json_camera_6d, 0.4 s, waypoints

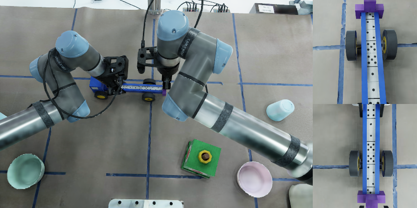R 36 -84 779, -1 35 94, 4 -94 35, 30. L -138 -68 839, 34 33 88, -4 94 -34, 33. Camera 807, 1 -35 -94
{"right": {"position": [0.036, -0.084, 0.779], "rotation": [-0.999, -0.045, 0.006, 0.044, -0.935, 0.351], "gripper": 0.030}, "left": {"position": [-0.138, -0.068, 0.839], "rotation": [0.941, -0.081, -0.328, -0.036, 0.941, -0.336], "gripper": 0.033}}

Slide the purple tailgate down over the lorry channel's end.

{"right": {"position": [0.036, -0.084, 0.779], "rotation": [-0.999, -0.045, 0.006, 0.045, -0.935, 0.351], "gripper": 0.030}, "left": {"position": [-0.138, -0.068, 0.839], "rotation": [0.941, -0.081, -0.328, -0.036, 0.941, -0.336], "gripper": 0.048}}
